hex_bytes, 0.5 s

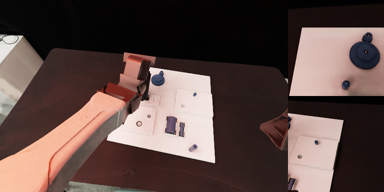R 290 307 104, 0 66 75, 100 2 -2, 27. L -10 460 304, 15 65 74, 98 0 -20, 6. Camera 528, 1 85 53, 100 -1 0

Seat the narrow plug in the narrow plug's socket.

800800800800800800A4678B7D084F8047CF813FFF
